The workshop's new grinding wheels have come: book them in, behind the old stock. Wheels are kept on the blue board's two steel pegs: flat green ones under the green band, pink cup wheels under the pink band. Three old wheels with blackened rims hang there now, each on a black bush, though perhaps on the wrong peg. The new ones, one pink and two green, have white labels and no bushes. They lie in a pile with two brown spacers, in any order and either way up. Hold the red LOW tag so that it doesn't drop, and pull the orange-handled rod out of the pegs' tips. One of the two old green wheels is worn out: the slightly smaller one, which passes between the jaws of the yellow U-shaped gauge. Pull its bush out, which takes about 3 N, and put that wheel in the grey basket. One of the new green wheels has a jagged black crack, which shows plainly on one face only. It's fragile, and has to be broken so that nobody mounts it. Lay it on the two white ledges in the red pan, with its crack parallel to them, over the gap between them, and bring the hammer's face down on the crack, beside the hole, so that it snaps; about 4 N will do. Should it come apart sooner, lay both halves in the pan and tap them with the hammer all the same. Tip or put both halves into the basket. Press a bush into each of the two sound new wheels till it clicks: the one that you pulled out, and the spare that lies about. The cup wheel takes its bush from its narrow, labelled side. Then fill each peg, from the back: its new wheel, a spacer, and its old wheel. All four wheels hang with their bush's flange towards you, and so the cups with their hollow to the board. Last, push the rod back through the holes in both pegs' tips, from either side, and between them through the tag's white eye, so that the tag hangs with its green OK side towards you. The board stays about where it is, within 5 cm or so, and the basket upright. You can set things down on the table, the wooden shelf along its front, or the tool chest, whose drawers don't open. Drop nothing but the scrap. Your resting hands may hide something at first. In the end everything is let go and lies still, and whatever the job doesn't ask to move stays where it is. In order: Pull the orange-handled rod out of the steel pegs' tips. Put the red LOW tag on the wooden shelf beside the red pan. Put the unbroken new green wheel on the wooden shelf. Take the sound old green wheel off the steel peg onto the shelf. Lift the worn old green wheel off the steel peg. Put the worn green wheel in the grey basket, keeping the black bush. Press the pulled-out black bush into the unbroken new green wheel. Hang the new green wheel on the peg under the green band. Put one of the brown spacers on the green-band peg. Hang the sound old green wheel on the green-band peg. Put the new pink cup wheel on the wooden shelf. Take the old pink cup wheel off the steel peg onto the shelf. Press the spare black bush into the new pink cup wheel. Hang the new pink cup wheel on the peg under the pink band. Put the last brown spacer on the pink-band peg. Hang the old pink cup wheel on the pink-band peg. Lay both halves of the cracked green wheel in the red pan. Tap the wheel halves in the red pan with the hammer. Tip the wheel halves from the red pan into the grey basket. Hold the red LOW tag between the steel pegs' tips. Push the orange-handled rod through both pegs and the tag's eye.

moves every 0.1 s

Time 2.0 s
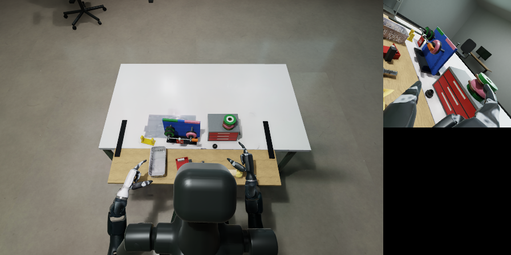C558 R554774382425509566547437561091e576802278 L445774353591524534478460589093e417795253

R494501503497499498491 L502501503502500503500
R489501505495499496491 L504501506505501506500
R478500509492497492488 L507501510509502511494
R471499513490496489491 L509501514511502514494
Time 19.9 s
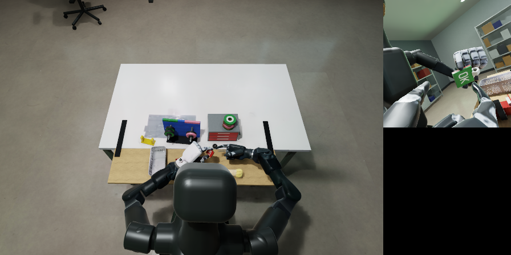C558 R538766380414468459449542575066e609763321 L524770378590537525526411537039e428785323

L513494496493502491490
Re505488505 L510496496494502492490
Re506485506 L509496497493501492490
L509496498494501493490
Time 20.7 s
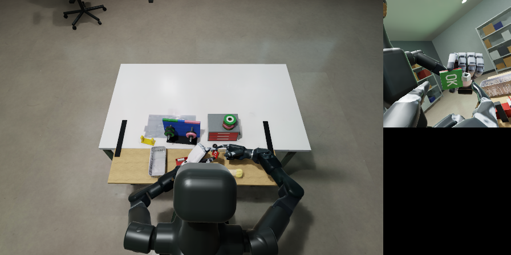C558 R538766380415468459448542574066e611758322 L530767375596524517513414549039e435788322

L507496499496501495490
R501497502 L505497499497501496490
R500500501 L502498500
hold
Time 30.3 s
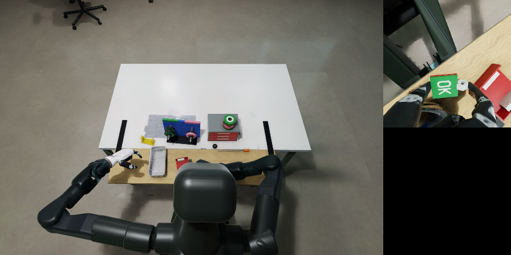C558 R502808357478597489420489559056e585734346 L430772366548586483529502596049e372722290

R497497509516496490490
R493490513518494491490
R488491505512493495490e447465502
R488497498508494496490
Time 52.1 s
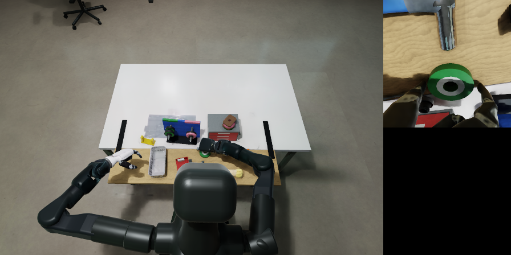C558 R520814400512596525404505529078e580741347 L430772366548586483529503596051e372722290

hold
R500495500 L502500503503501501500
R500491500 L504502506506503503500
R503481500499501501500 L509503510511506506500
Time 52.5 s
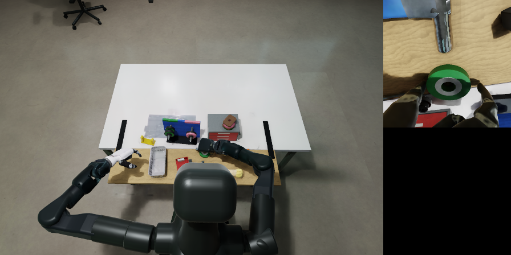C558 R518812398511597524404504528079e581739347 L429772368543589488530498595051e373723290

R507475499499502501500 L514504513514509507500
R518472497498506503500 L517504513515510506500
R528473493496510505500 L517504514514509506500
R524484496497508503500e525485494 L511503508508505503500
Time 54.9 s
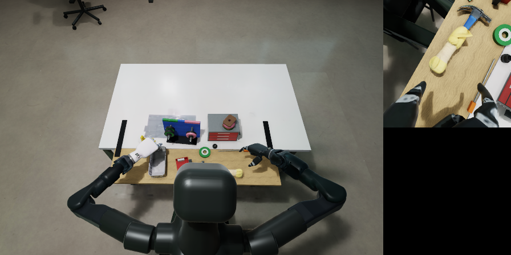C558 R569778373467594488453495588079e633720309 L450780392514581557581458541051e382747308

R531489487494511504500 L510504509509505505500
R533489488495512504500 L511504509510506505500
R533487485494512506500 L511503512512507506500
R526491488495509504500 L509503510508505504500
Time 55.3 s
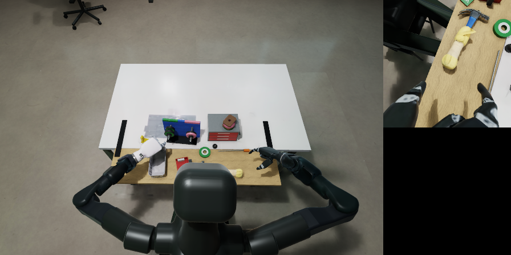C558 R580772367457589485468500595079e637715298 L455781396513572569588460526051e386751312

R523494492497507502500 L510504511509506504500
R518494493497506502500 L512504513513508507500e510502515
R511497495498504501500 L514506515514508508500e512503518
R506499497 L513504515513508507500
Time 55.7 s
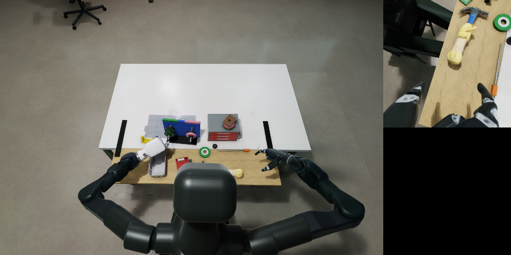C558 R585771364454587485473502596079e639713293 L459783401515560579593465509051e389752317

R503500499 L509502511509505504500
L507502509507504503500
L507502508507504504500
L507502508507504503500
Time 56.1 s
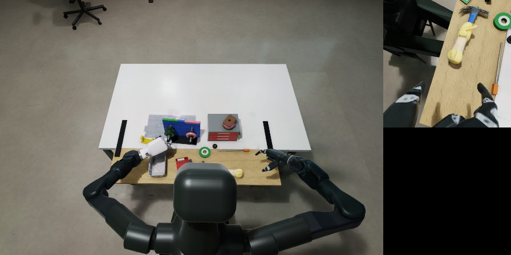C558 R585771364454587485474502596079e639713293 L462784404517552584595470500051e393754320

L507501507506504503500
L505501505504502502500
L505500505505502502500
L505501505506503503500
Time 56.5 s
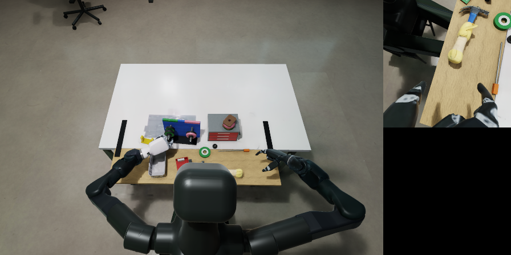C558 R586771364454587485474502597079e639713293 L463785406518546587596473494051e395755322

L505502505505503502500
L503501503502502501500
L502500501
hold
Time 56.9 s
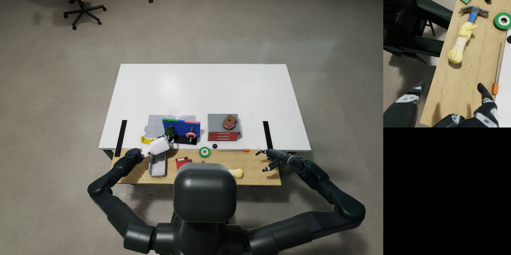C558 R586771364454587485474502597079e639713292 L464785407520543588596474491051e396755324

hold
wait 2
L501501502
L502501505
L502501508500500500490
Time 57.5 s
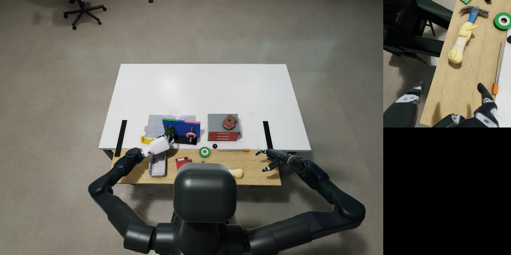C558 R585771364454587485474502597079e639713292 L465785408520544588596475491049e397755324

L502500510500500500490
L502500508
L502500508
L502500507
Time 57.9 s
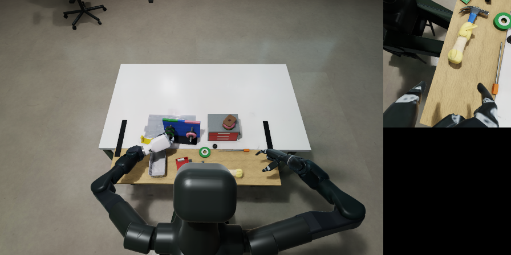C558 R585771364454587485474502597079e639713292 L465785412519544588596475491042e399756327

L502500508
L502500506
L501500505
L501500503500501500489
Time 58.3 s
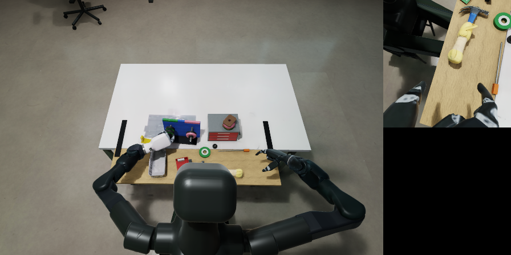C558 R585771364454587485474502597079e639713292 L466785414520544588596475491039e401756328

L501500502500501500489
L500500501500500500468
L499501501500500500473
L499501500500500500477
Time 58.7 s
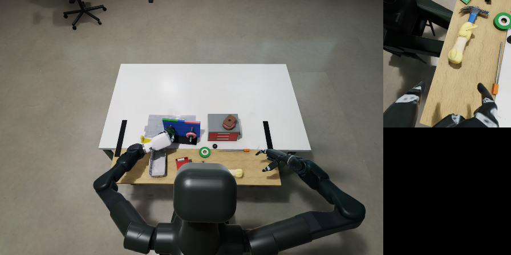C558 R585771364454587485474502597079e639713292 L466785414521543588596474490029e401756329

L499501500500499501477
L499501500500500501477
hold
hold
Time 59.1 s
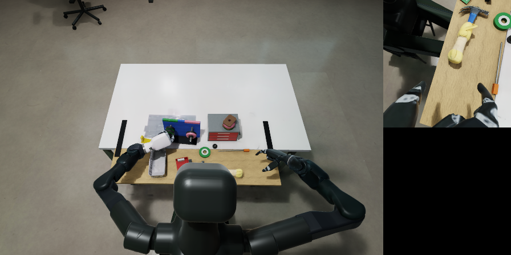C558 R585771364454587485474502597079e639713292 L466785414520543588596475490029e401756329

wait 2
L500500497
L500500494
L500500486
L500499478
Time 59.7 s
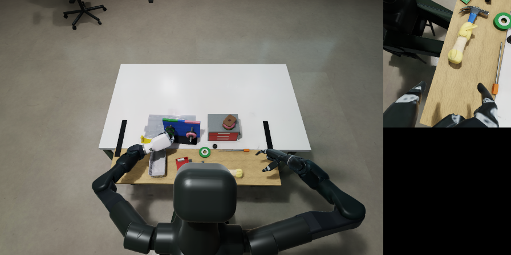C558 R585771364454587485474502597079e639713292 L466785412520544588597476491029e399755327

L499500471
L499500468500500498490
L497497471497498497490
L494493475494497496490
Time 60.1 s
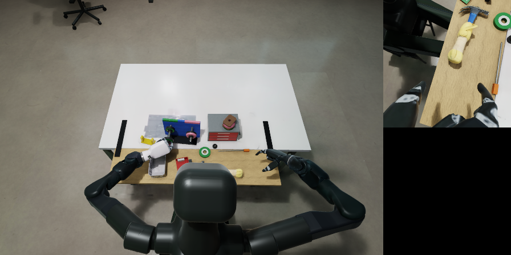C558 R585771364454587485474502597079e639713292 L465785401519546587596474493029e393754320

L491486483490495494490
L487480491488492492490
L485479495488491492490
L484481494487491492490
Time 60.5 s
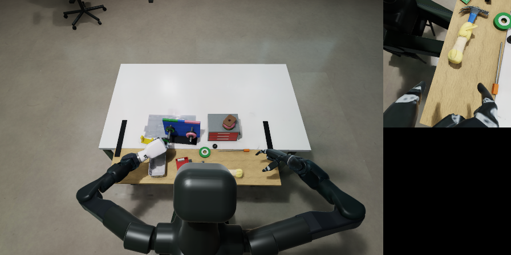C558 R585771364454587485474502597079e639713292 L461780398515558580594466506029e388750316

L481488494486491492490
L479492494487491492490
L477498493486490492490
L476500492486491492490
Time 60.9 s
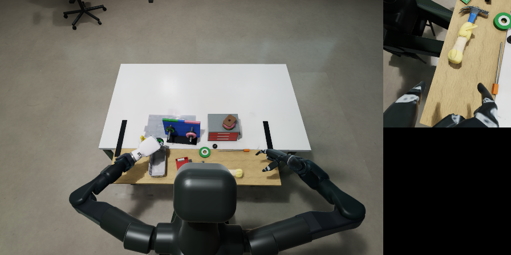C558 R585771364454587485474502597079e639713292 L452778395513574566586459529029e383745311

L475501492486491492490
L474501493486490492490
L474501494486490493490
L475502494486490493490
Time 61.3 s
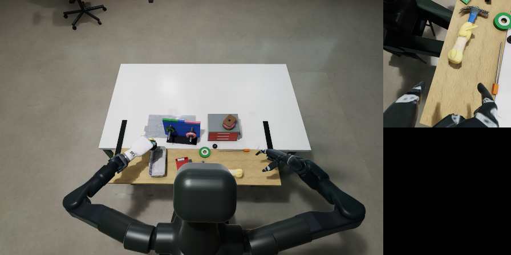C558 R585771364454587485474502597079e639713292 L443779392514585551577459548029e380741307

L475501494486490492490
L475501494486490492490
L477505494486491493490
L479508495486491493490e496488496
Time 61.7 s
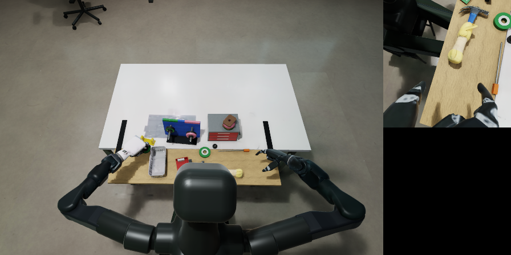C558 R585771364454587485474502597079e639713292 L435780390517592536567463564029e378738304

L484513497486490492490e499493500
L487518499486490493490
L492520500486490492490
L493521501486490492490
